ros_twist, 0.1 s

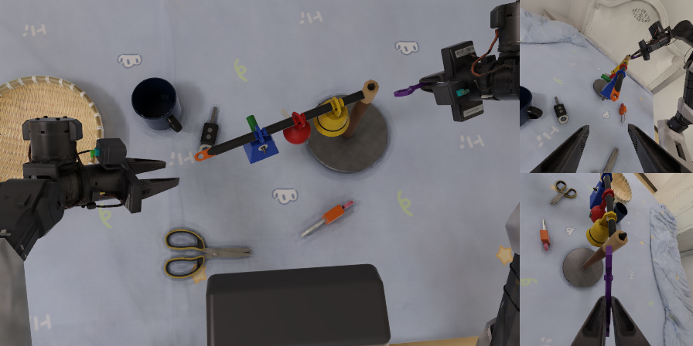R 478 -268 248, 36 41 -84, 85 22 48, 6. L 365 170 226, 19 -81 -55, -71 -50 50, 48. Camera 168 32 1002, 23 -2 -97, -8 -100 0

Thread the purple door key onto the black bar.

right_twist: {linear: {x: 0.056, y: 0.142, z: 0.079}, angular: {x: 0.26, y: -0.16, z: -0.31}}
right_gripper: {position: 0.000}
left_twist: {linear: {x: 0.105, y: -0.096, z: 0.090}, angular: {x: -0.27, y: -0.29, z: 0.24}}
left_gripper: {position: 0.048}
